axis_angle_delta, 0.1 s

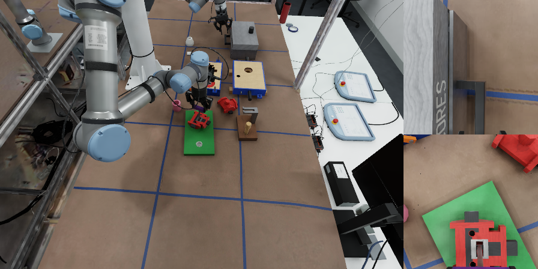R 368 -384 143, 0 0 -100, 93 -37 0, 65. L 503 420 116, 24 0 -97, -97 -2 -24, 42. Camera 421 -1147 986, -3 58 -82, 100 6 1

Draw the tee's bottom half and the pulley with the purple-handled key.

right position: -0.1 -0.1 -0.1; rotation: 0.01 0.24 -0.97 2.1; gripper: 2.4
left position: 0.0 0.0 0.0; gripper: 4.2
